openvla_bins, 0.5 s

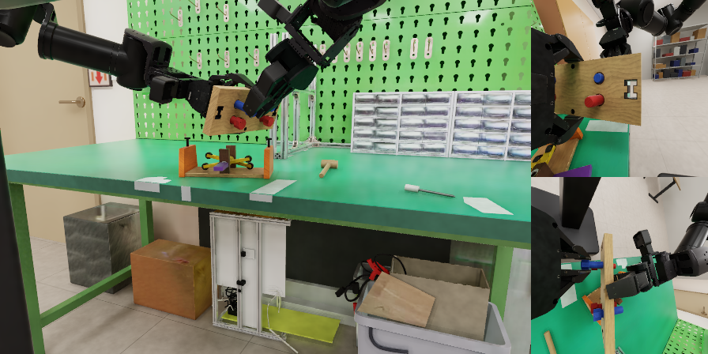R -21 -135 711, -64 63 44, 51 -8 86, 21. L -33 -144 786, 89 39 -23, -29 88 37, 96. Camera 172, 0 -98 -19

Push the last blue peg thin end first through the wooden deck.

120 124 133 128 128 128 0 128 128 128 128 128 128 128
